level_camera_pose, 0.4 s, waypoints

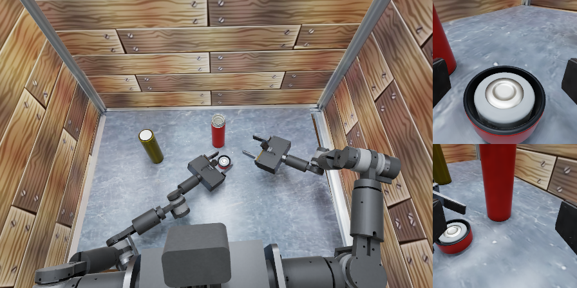R 146 986 543, -80 27 54, 56 -1 83, 85. L 22 1068 504, 68 31 66, 69 1 -72, 86. Camera 1117, -1 87 49, 100 1 0
R536746386420527554556499583085 L506767376568531566569501428086

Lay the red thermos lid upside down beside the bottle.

R537746386420526554555499583086 L505762375568532566569500428086
